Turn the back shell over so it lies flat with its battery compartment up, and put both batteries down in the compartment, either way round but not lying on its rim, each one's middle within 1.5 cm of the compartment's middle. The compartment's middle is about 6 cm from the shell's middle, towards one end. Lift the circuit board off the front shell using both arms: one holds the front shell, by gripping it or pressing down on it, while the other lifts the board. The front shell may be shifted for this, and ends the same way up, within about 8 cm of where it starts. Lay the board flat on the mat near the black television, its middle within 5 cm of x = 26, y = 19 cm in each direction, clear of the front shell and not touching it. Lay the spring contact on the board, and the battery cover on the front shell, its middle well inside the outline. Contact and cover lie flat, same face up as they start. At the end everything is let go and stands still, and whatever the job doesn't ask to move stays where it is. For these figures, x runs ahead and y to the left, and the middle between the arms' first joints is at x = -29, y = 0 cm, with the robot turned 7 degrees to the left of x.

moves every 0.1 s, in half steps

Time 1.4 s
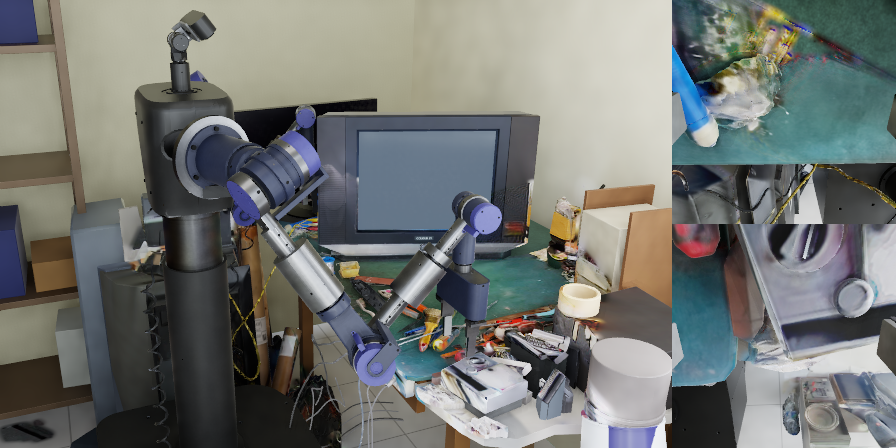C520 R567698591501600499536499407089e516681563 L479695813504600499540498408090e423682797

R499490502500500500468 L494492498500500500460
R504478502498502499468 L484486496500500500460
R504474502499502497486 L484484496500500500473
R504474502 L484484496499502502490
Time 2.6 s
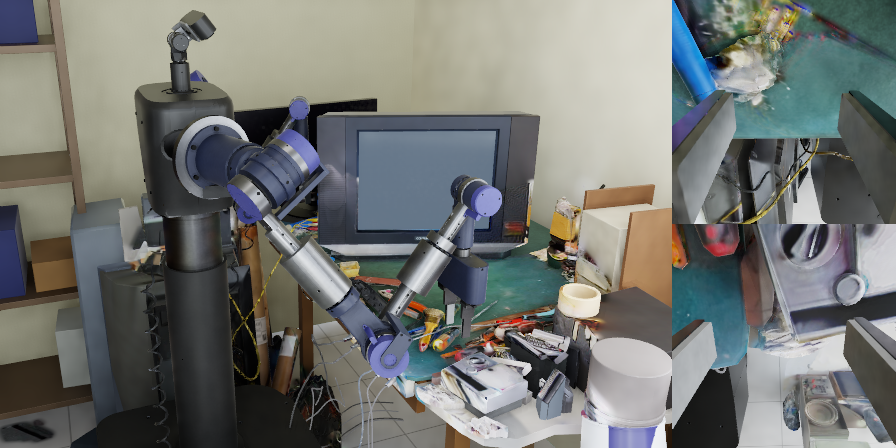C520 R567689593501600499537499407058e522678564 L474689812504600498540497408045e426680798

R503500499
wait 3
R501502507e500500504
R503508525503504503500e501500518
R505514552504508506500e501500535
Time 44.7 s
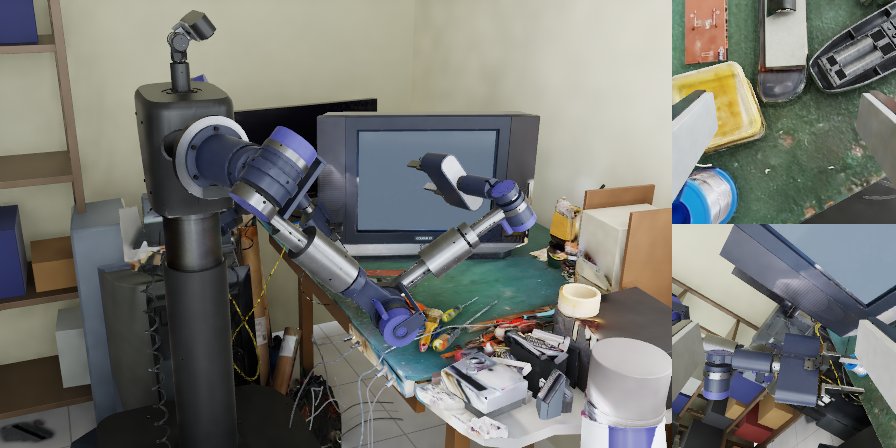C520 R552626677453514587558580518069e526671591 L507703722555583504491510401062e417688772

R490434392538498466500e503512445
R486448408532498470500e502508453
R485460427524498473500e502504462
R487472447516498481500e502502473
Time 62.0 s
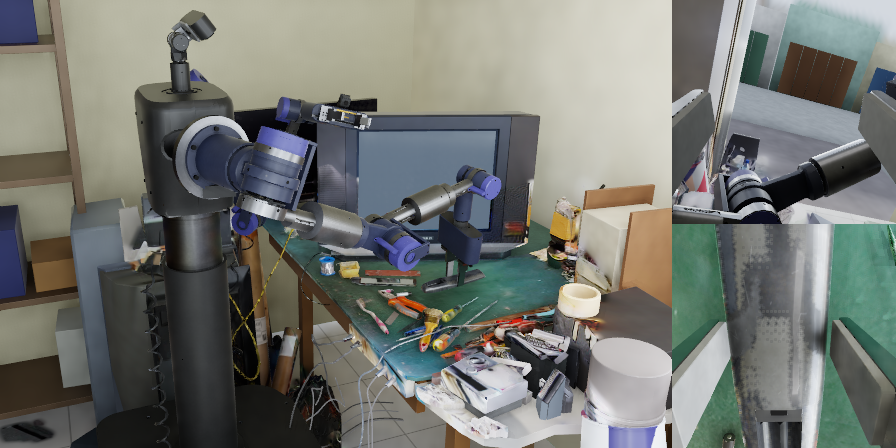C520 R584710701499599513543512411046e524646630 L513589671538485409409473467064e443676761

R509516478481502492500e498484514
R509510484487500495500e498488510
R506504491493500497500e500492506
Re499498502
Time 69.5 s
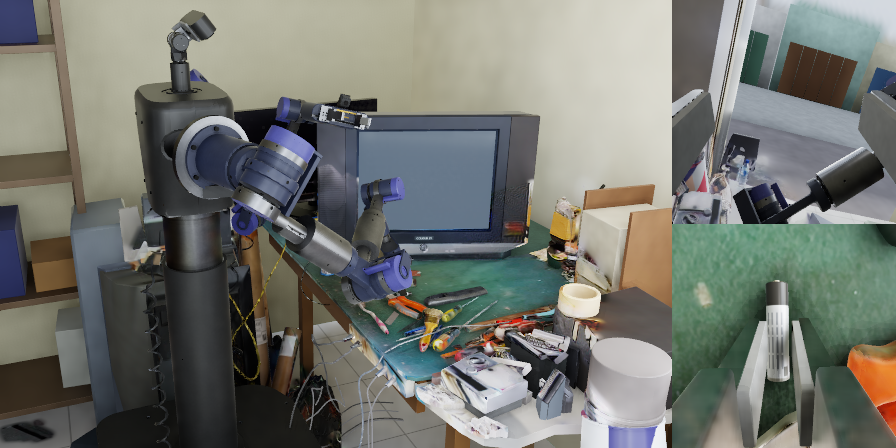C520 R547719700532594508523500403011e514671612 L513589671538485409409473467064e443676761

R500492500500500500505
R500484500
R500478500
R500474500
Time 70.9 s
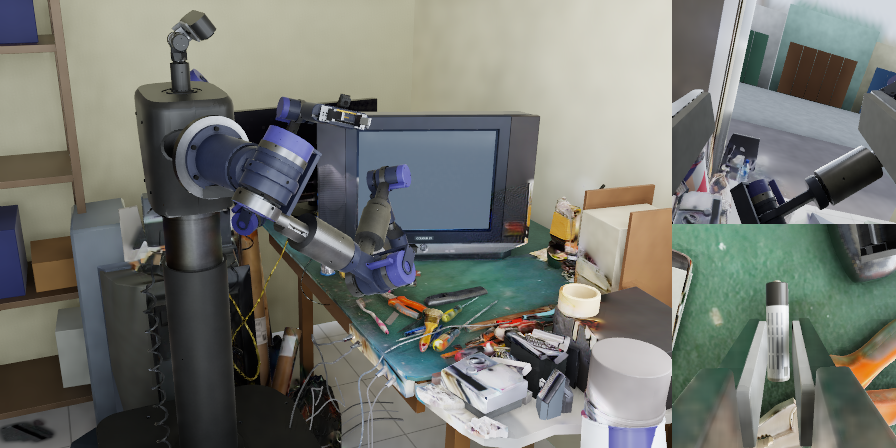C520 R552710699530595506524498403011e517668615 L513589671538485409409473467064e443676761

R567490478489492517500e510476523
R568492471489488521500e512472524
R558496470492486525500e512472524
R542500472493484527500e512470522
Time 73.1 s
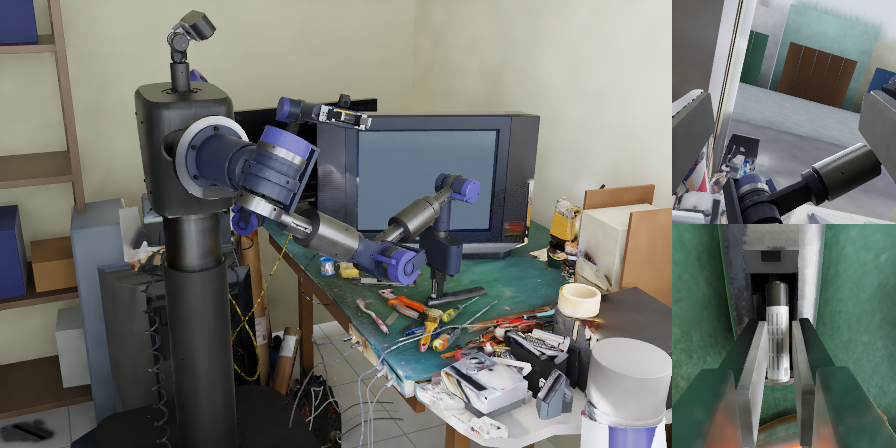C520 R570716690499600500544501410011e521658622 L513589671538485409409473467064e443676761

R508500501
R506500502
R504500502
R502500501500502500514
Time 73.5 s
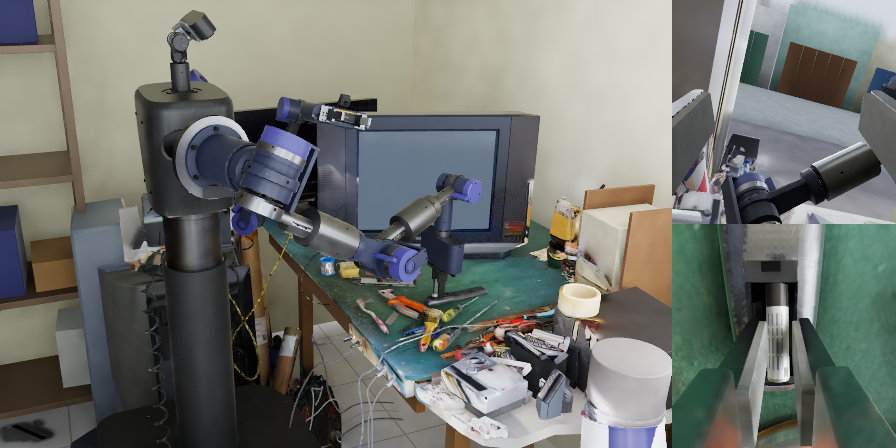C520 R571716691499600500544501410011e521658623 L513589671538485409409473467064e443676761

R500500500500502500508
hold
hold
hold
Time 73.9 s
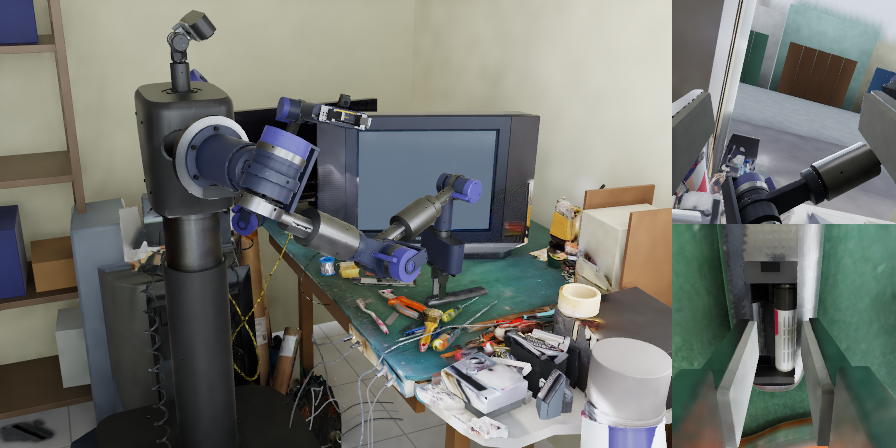C520 R571716690499600500544501410019e521657623 L513589671538485409409473467064e443676761

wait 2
R500488500
R500476500
R502472501500500500524
R502472501500500500524
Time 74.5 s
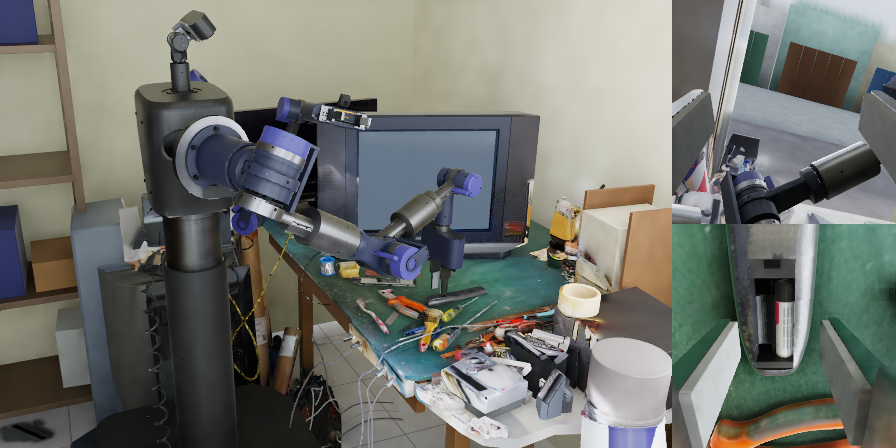C520 R571712690499600500544501410036e522656623 L513589671538485409409473467064e443676761

R500480500500500500508
R500492500
hold
Re491500505
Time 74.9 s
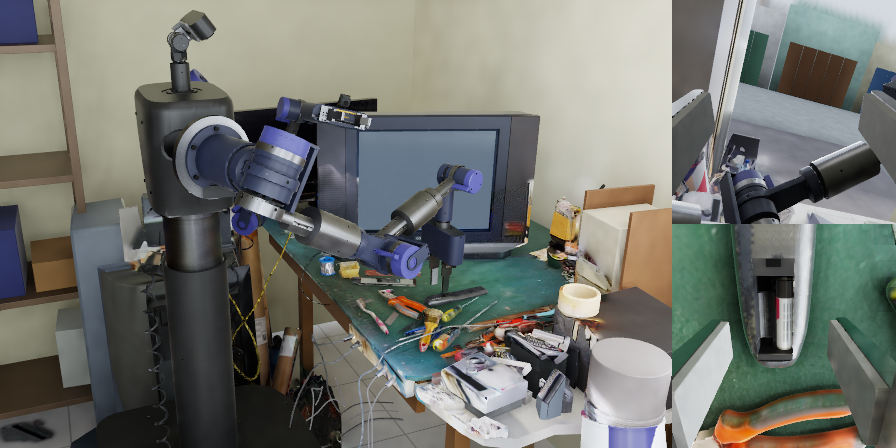C520 R572709690499600500544500410043e522656624 L513589671538485409409473467064e443676761

Re493500506
hold
hold
hold
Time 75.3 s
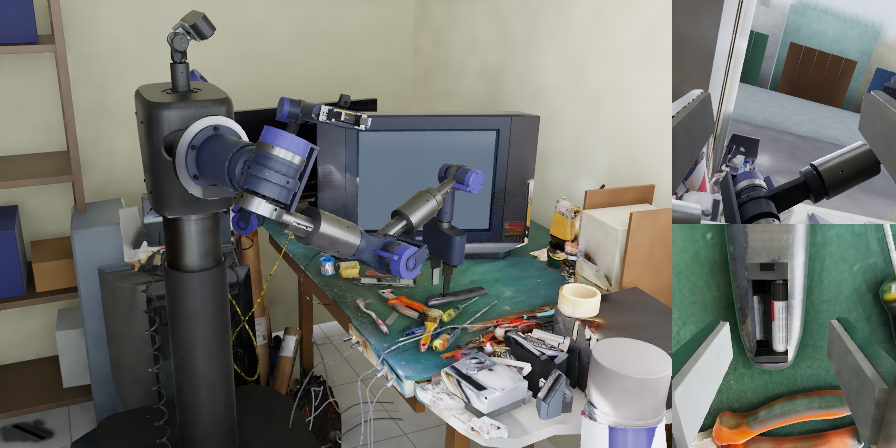C520 R572709690499600500543500410043e522656624 L513589671538485409409473467064e443676761

hold
R499500502499502497500e497502501
R493498508499506493500e494506500
R482494517499508487500e491514496
R473494524501512481500e488520493
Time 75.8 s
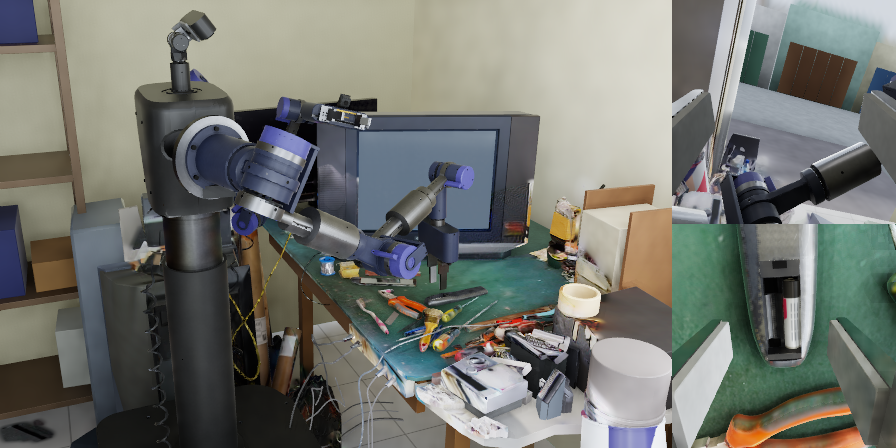C520 R570709692505600500540498408043e521657624 L513589671538485409409473467064e443676761

R462494530502514479500e484522491
R448496533503514477500e482522491
R434500536506514479500e481526488
R421506535508510480500e482526486
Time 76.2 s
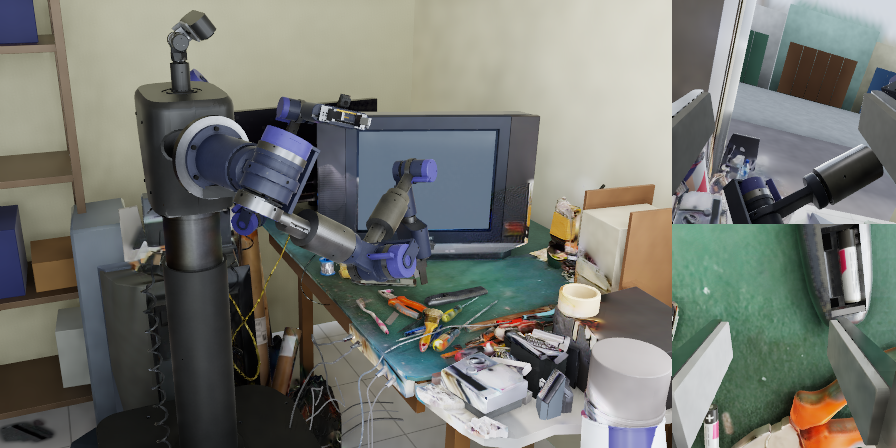C520 R559708699521598501528495404043e517662622 L513589671538485409409473467064e443676761

R414510530508506481500e484524487
R415512524508506486500e486520488
R422514518508504490500e489516489
R437512511505500493500e490514492
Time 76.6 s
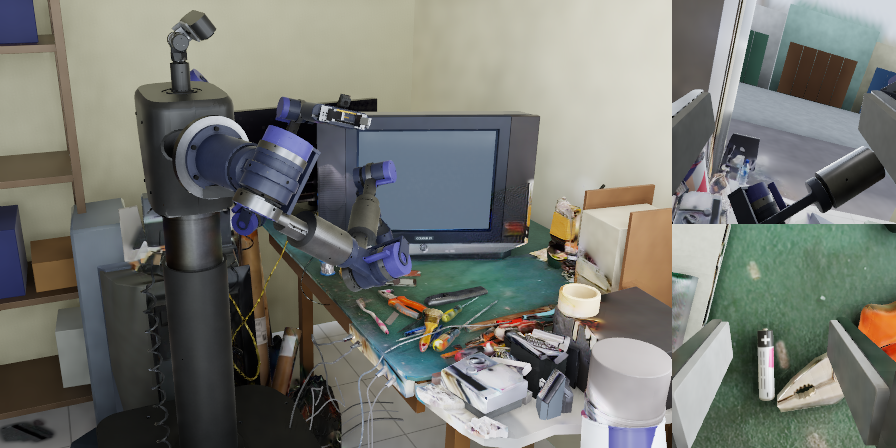C520 R540711704532595506522499403043e514667619 L513589671538485409409473467064e443676761

R464508505504500495500e493508495
R487504501e499504497
R496500500
hold
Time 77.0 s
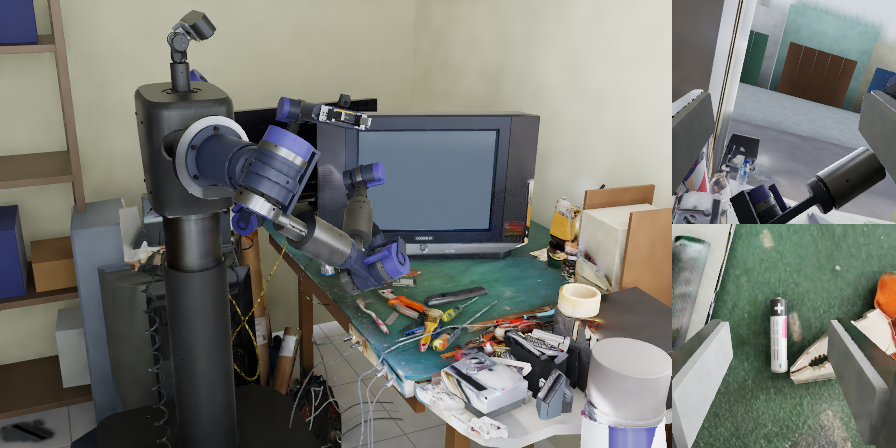C520 R536711705533594508523500403043e513668618 L513589671538485409409473467064e443676761

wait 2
R507510503500500500495
R513520505500500500495
R516522504500500500490
R514518503500500500490
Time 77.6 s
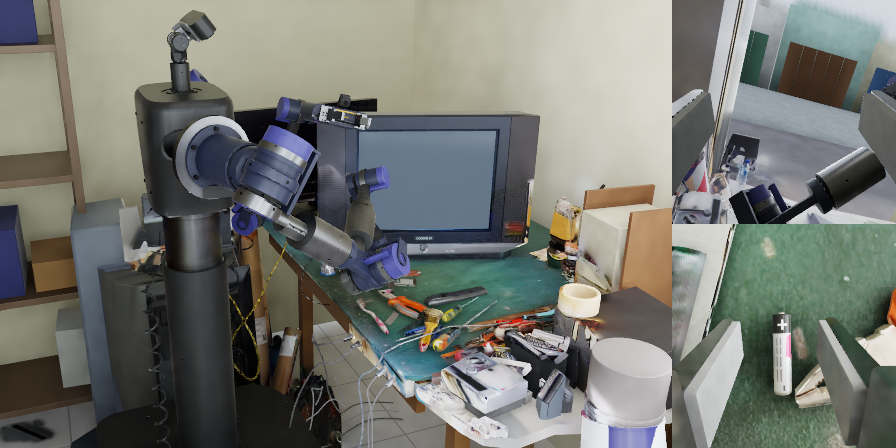C520 R538714706533594508522501402034e514668618 L513589671538485409409473467064e443676761

R506520500500500500490
R500522500500500500490
R500516500500500500493
R500508500
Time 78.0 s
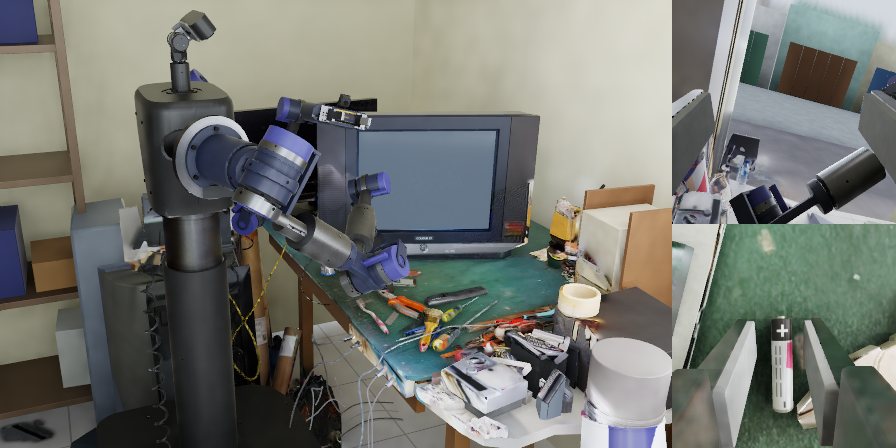C520 R539718706533594508522501402021e513669617 L513589671538485409409473467064e443676761

R500508500
R500506500
R500504500
R500502500500500500495
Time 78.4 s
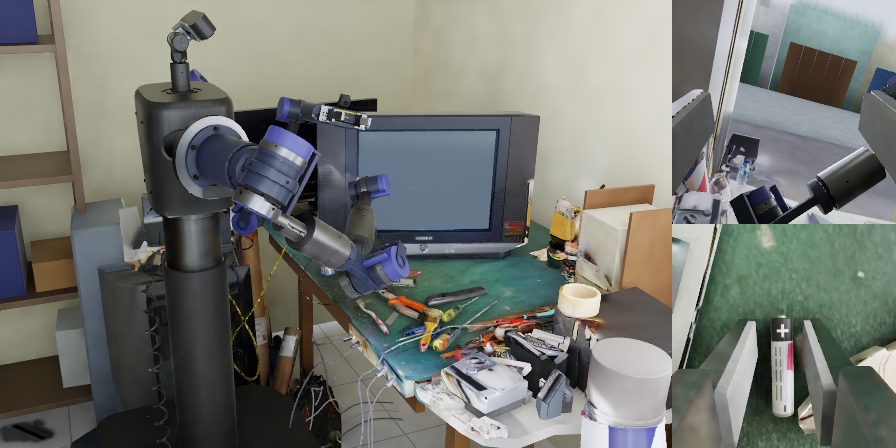C520 R539719706533594508522501403020e513669617 L513589671538485409409473467064e443676761

R500500500498500499495
R500500500500500500491
R500500500500500500491
R500500500500500500494
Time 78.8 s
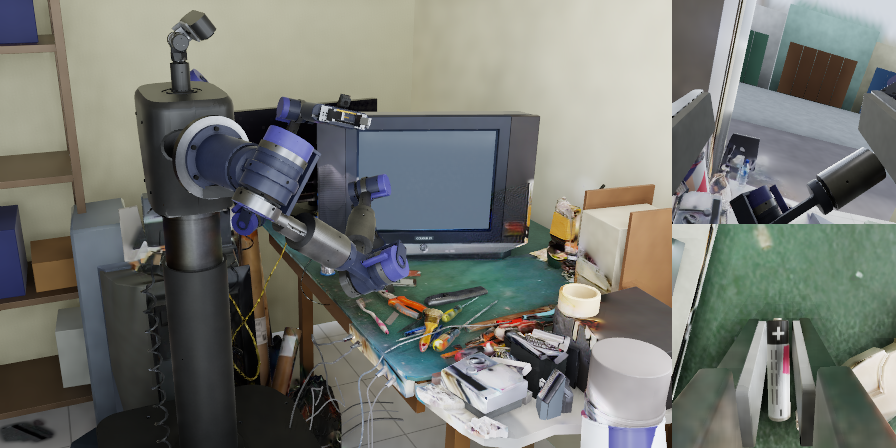C520 R539720706533594508522500402011e513669617 L513589671538485409409473467064e443676761

R499500502500500500495
R500500500500500500495
R500492500500500500505
R500486500
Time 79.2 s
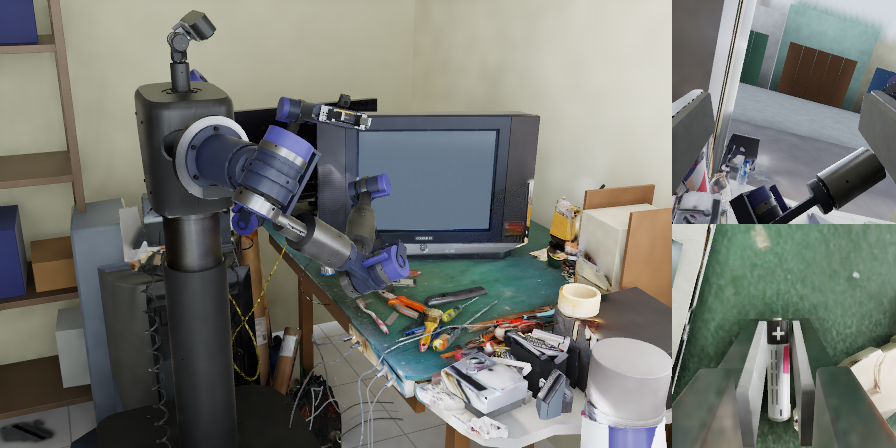C520 R539719706533594507522500402011e513669617 L513589671538485409409473467064e443676761

R500476500
R500472500
R502472501
R501472503
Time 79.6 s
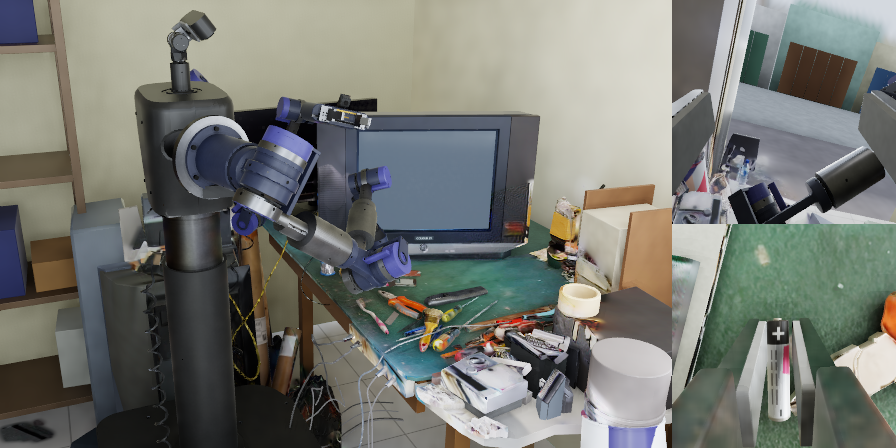C520 R539714705533594507522500402011e514668618 L513589671538485409409473467064e443676761

R499480502
R500492500
hold
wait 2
R506496500e501498503
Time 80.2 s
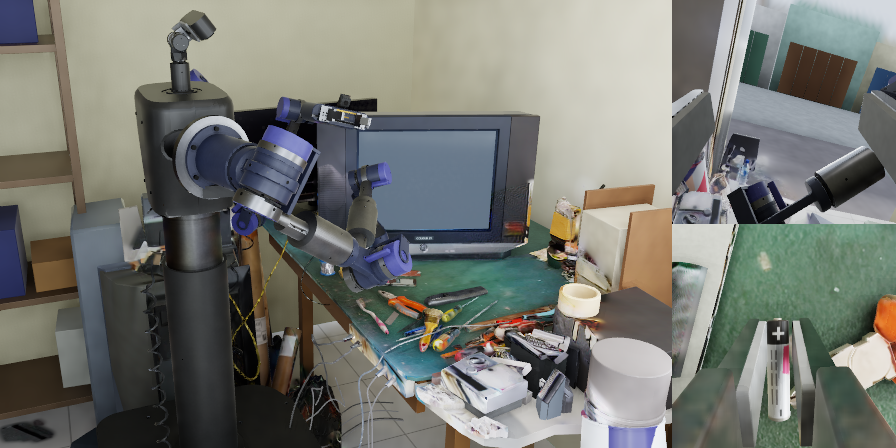C520 R540711706533594507522500402011e515667619 L513589671538485409409473467064e443676761

R529492499497500503500e502494505
R554488494495498507500e504488512
R569484489494496509500e508484512
R580484483493496512500e510478517
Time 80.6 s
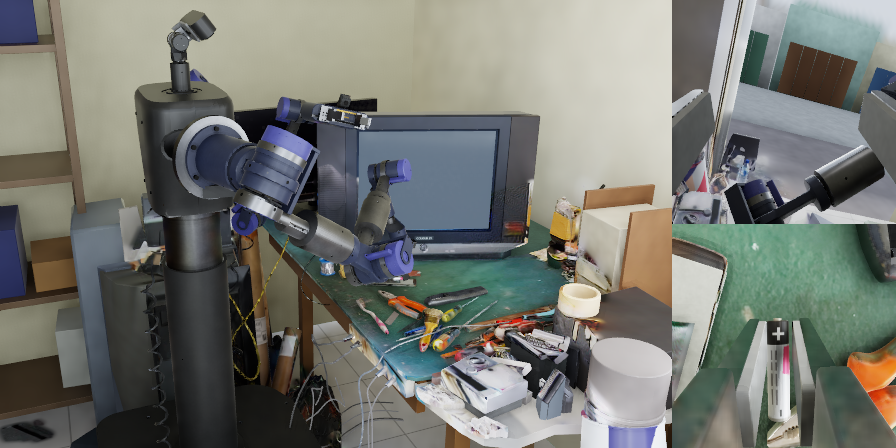C520 R549709705529596505525498403011e516664621 L513589671538485409409473467064e443676761

R583488476491494516500e510476519
R575494470492492519500e512474518
R562500469494488521500e513474516
R550506468495486522500e514474514
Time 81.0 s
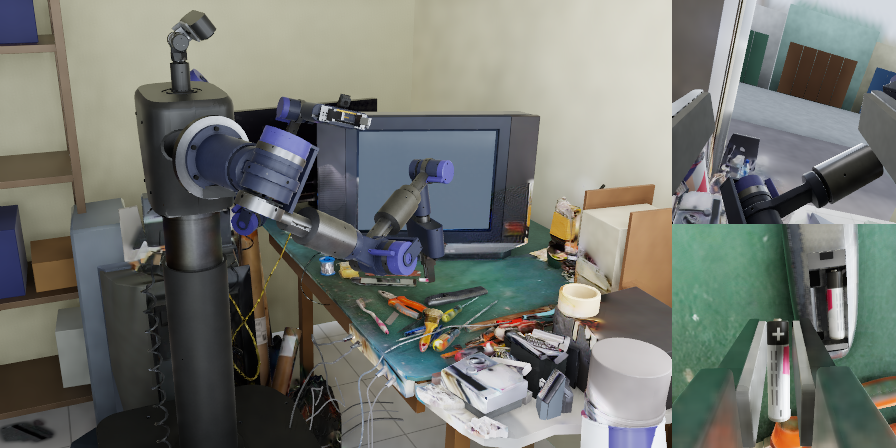C520 R566708698515599500533495406011e518659625 L513589671538485409409473467064e443676761

R535510471498486521500e513476512
R522510477499488519500e511480511
R512508486500490515500e507482509
R507504494501494509500e504490506
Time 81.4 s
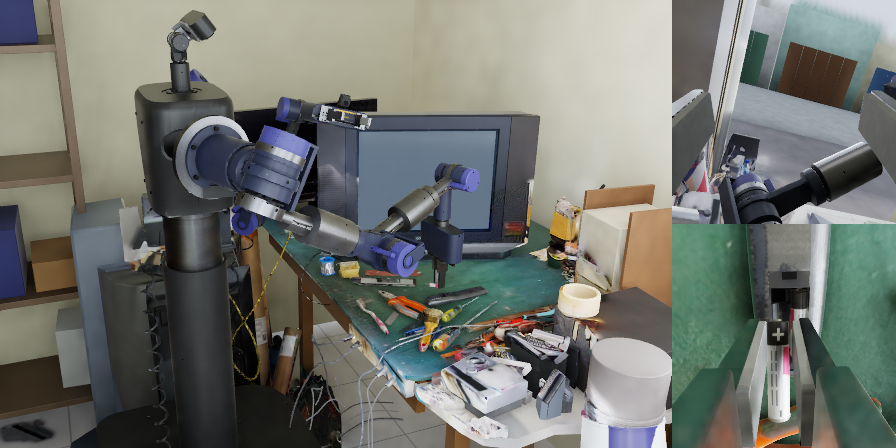C520 R572710693500600500543500410011e520654627 L513589671538485409409473467064e443676761

R503500497e503496503
R501500498
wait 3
R500504500
R500508500
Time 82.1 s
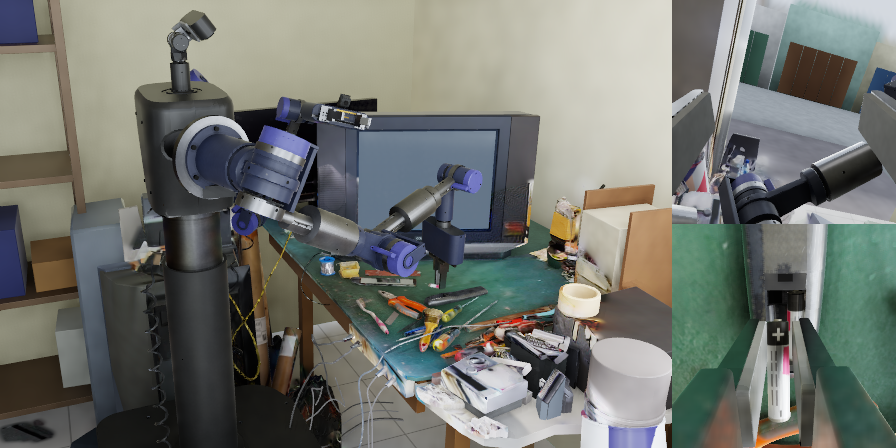C520 R572710693500600500544500410011e521654627 L513589671538485409409473467064e443676761

R500510500
R500510500
R500508500
R500508500
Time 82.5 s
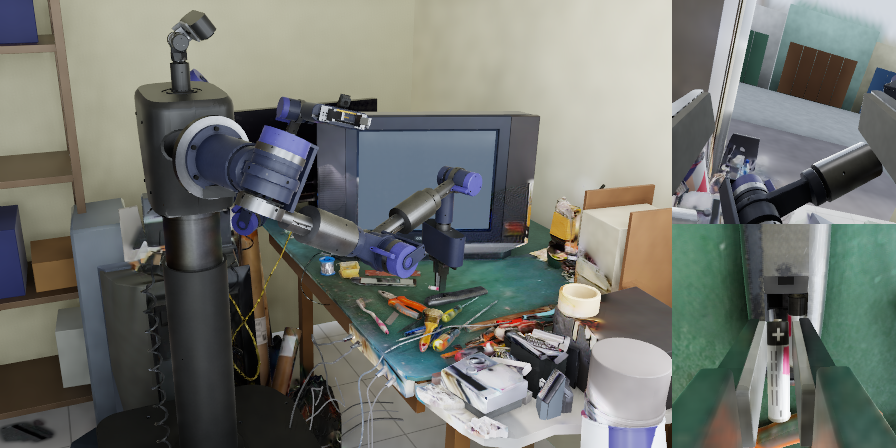C520 R572712693500600500543500410011e520654627 L513589671538485409409473467064e443676761

R498508499
R498504499
R500502500
R500504500
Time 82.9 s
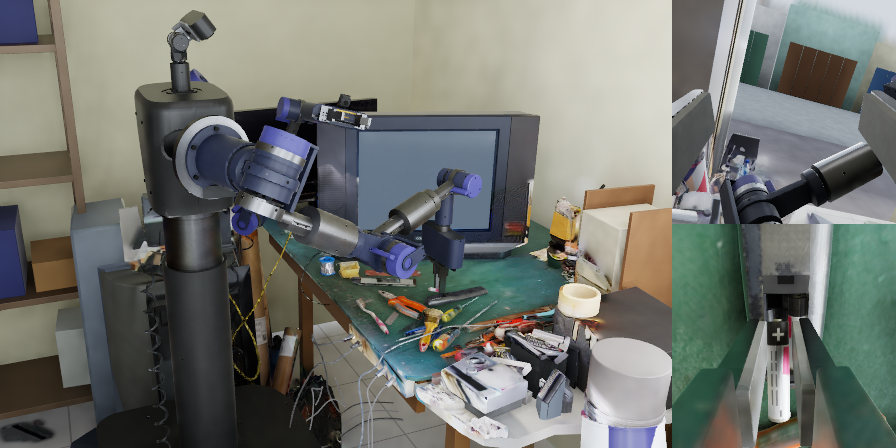C520 R572713693500600500543500410011e520655626 L513589671538485409409473467064e443676761

R500506500
R500506500
R500504500
R500504500
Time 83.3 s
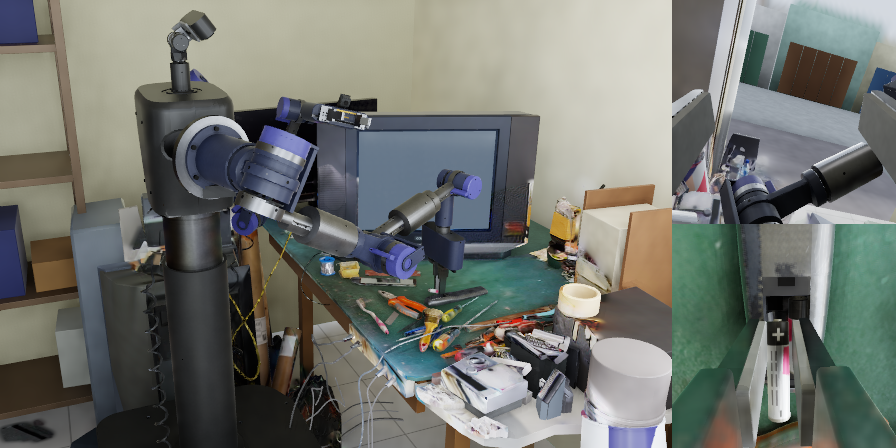C520 R572714693500600500543500410011e520655626 L513589671538485409409473467064e443676761

R500506500
R500506500
R502504501
R502504501
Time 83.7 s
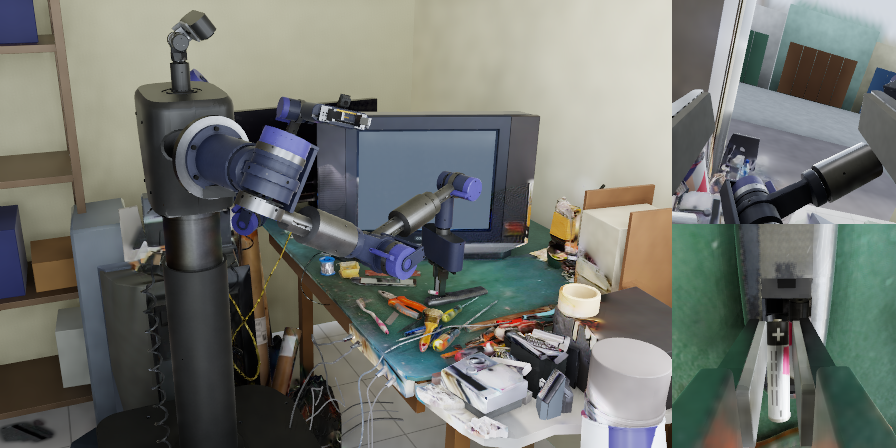C520 R572715693500600500543500410011e520655626 L513589671538485409409473467064e443676761

R502504501
hold
hold
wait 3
R507500505
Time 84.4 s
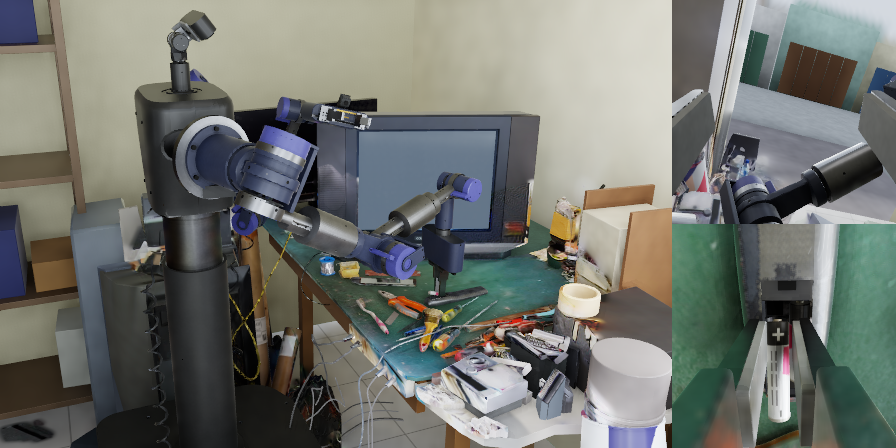C520 R572716693500600500543500410011e520655626 L513589671538485409409473467064e443676761

R513500510
R511500509
R509498506
R505500504
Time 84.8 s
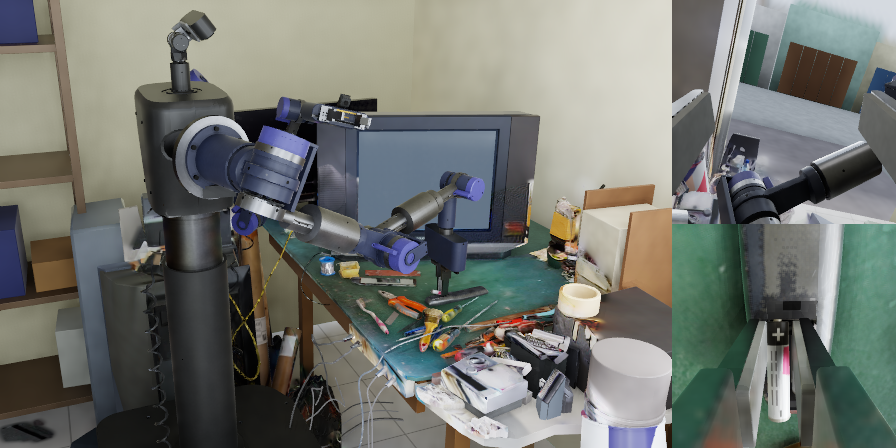C520 R574716695500600500544500410011e521652628 L513589671538485409409473467064e443676761

R503500503
R502500501500500500514
R502500501500500500508
hold
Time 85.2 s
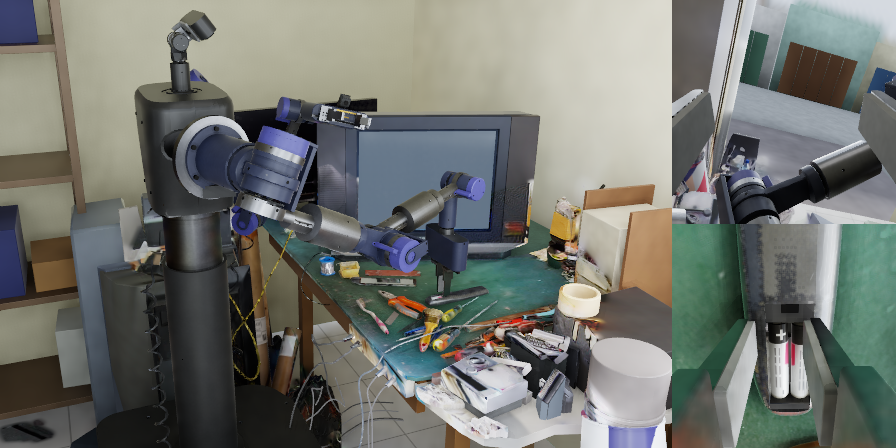C520 R575716695500600500543500410020e522652628 L513589671538485409409473467064e443676761

hold
hold
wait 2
R500488500
R500476500
